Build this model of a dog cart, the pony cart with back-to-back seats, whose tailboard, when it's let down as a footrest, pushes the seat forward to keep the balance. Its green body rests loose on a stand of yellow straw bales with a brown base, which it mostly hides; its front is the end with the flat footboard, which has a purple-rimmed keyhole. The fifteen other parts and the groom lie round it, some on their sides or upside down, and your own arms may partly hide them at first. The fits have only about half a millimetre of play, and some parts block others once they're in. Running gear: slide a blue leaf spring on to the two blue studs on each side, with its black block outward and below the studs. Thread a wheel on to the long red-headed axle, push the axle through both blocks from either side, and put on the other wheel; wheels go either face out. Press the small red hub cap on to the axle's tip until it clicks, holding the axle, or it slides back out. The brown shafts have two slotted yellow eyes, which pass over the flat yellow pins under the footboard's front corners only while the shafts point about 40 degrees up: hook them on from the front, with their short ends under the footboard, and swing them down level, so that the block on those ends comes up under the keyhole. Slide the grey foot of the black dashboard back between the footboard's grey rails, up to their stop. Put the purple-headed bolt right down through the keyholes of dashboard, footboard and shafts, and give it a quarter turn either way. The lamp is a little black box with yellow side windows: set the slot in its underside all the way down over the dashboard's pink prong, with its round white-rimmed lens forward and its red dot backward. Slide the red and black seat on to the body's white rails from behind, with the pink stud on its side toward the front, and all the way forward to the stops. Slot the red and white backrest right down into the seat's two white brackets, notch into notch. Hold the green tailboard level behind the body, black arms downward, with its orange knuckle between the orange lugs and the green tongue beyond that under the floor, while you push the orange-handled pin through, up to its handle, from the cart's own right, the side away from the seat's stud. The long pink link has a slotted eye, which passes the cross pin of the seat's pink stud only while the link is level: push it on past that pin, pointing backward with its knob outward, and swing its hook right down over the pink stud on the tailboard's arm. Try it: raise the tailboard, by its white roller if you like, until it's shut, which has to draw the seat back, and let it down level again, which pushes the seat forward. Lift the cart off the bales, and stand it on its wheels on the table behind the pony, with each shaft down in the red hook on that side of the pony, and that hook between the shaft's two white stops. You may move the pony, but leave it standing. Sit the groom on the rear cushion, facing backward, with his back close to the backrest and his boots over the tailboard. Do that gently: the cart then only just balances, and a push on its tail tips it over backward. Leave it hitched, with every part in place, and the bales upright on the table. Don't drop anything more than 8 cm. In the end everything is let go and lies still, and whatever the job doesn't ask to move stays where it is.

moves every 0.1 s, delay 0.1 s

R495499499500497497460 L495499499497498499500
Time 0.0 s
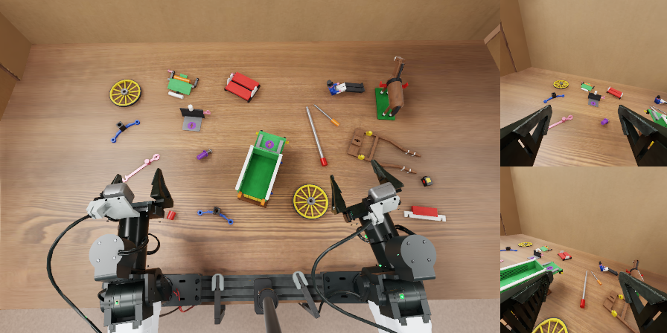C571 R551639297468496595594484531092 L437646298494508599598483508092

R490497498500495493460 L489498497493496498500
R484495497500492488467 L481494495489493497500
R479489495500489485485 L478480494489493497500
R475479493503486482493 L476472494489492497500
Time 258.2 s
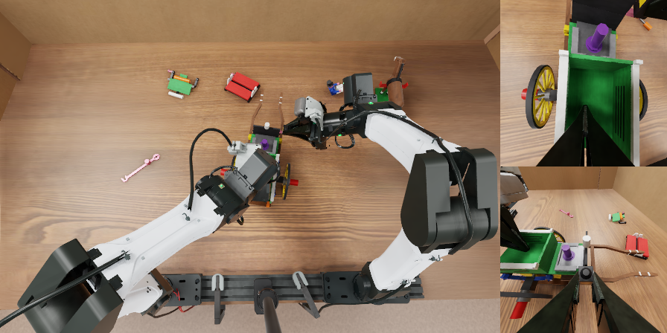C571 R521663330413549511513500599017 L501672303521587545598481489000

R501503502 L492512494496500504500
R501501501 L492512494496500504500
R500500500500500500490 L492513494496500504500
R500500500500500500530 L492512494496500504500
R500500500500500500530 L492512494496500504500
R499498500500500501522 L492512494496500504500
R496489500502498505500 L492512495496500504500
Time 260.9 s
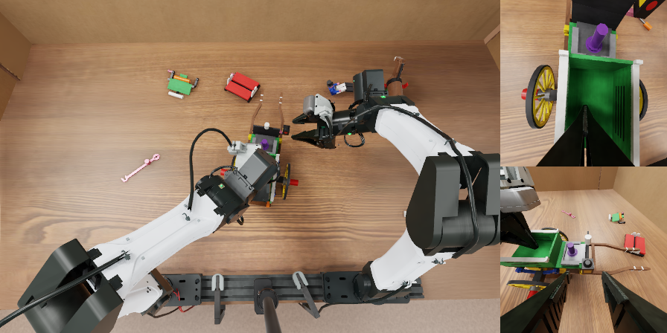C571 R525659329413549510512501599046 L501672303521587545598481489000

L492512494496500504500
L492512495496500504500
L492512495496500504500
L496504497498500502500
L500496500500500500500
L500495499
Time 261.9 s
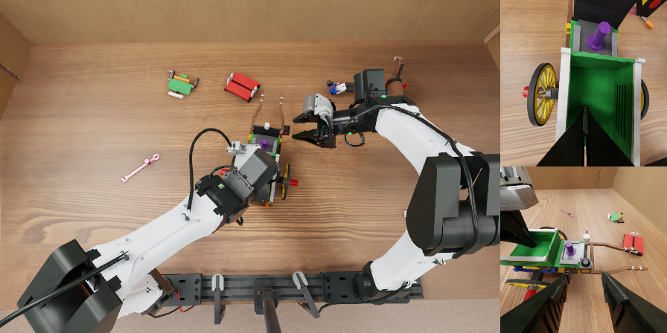C571 R525659330414550511513500599046 L500672302521587544598482490000

L501472498
L504461499503500497500
L506450502505500495500
L506434507508500493500
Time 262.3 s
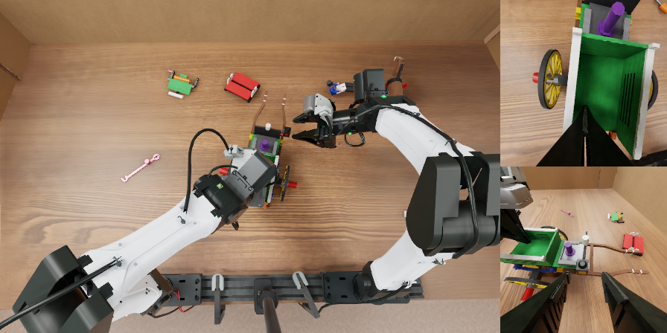C571 R525659330414550511513500599046 L496671297515591538599488491000

L505423511509500492500
L504435528511500491500
L501453542511501491500
L496471547509502494500
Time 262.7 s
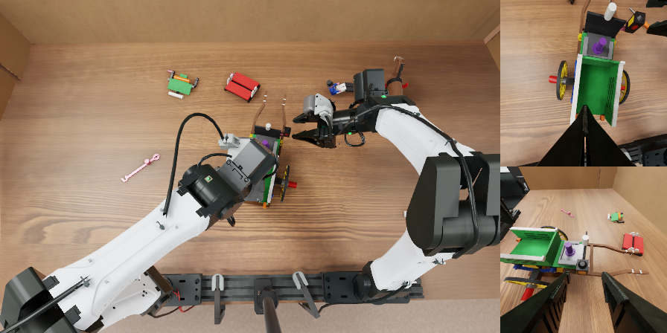C571 R525659330414550511513500599046 L495657300516590540599487492000

L498482547508505495524
L501488548508507496524
L501490547508507496515
L505486535507507496500
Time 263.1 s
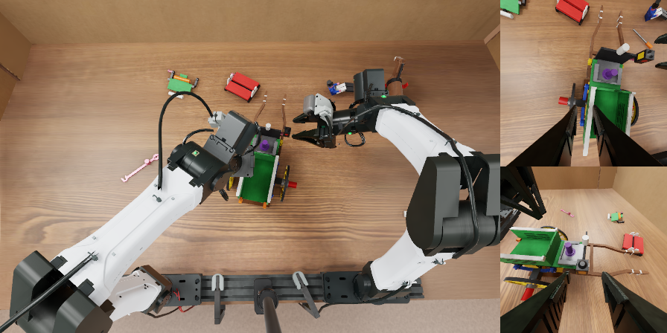C571 R525659330414550511513500599046 L490659313516589543599486492024

L504485536508507496500
L503484542510508496500
L500487550511508496500
L502486537509507497500
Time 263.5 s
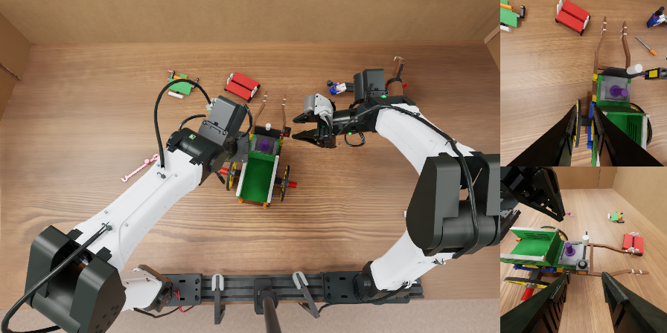C571 R525659330414550511513500599046 L488662323518587545598486488024

L502485537509508497500
L502483543510509497500
L499485552511509497500
L501484539510508497500
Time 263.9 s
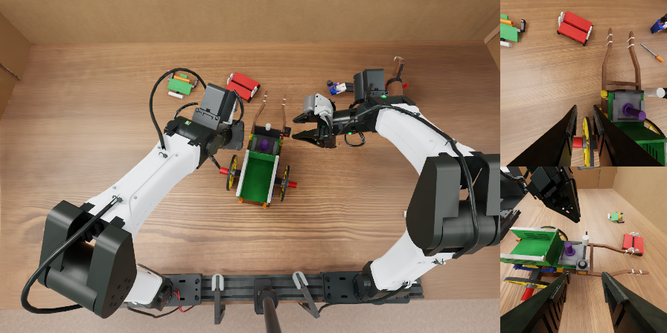C571 R525659330414550511513500599046 L485666333520586547598486483024

L502484539510509498500
L501482544512510498500
L498485554513511498500
L499484540511509498500
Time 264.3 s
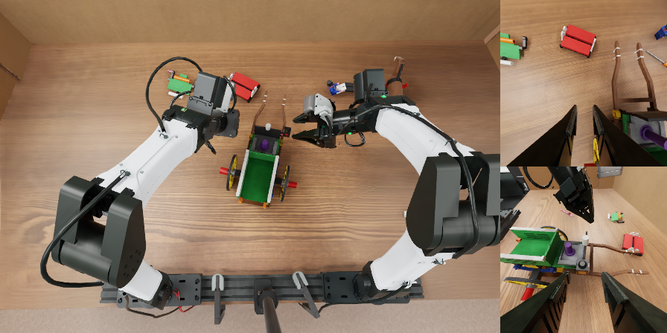C571 R525659330414550511513500599046 L483669344522584549597488477024

L500483540511510499500
L500481545513511499500
L497482555515512499500
L498483541512510499500
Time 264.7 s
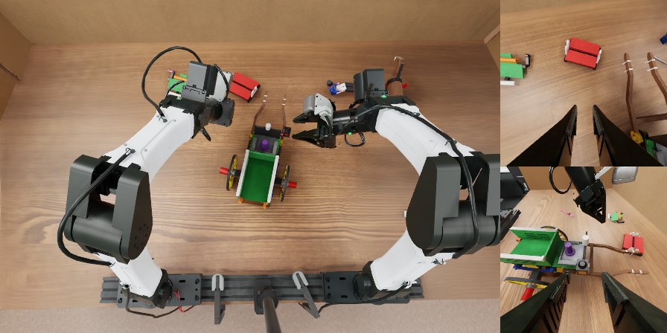C571 R525659330414550511513500599046 L480671353525582551595489471024

L499484540511511500500
L501482546513512500500
L498483554515513500500
L498483541512510500500
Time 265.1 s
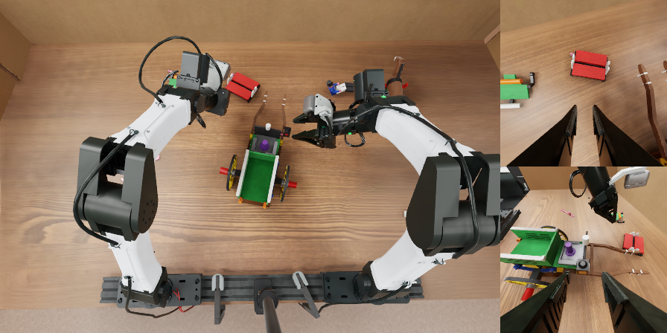C571 R525659329414550511513500599046 L477674365528579554592493462024

L502488537511510500500
L507488538512509499500
L508490540512509499500
L505492535510507499500
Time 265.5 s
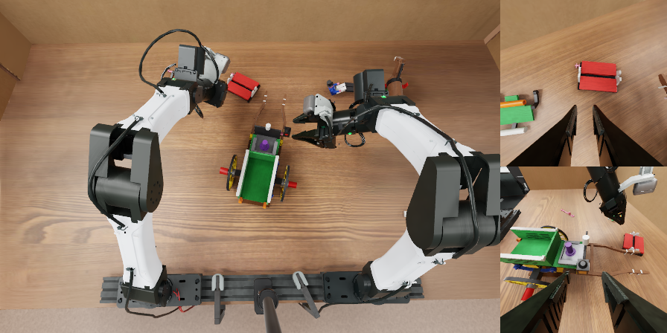C571 R525659329414550511513500599046 L477678374531577556589497455024

L504486529509506499500
L506483525509505498500
L508481524509504498500
L509483522508504498500
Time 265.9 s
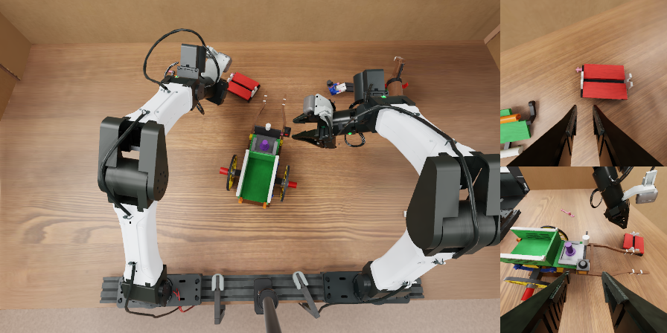C571 R525659329414550511513500599046 L477682379532577556588498452024

L509485521508504498500
L510484520508504498500
L510483520508503497500
L511483520508503497500
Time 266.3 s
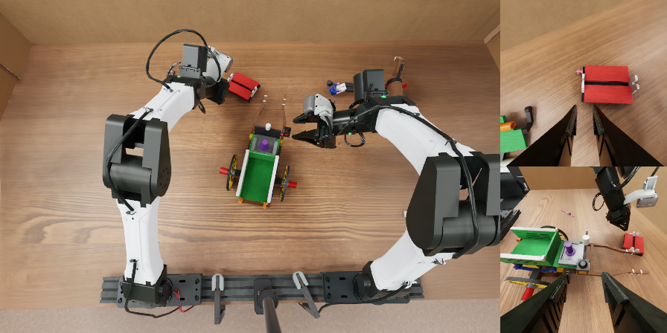C571 R525659329414550511513500599046 L477685381532576556587499451024

L511481519508503497500
L510480517507503497500
L509478516507503497500
L509476515507503497500
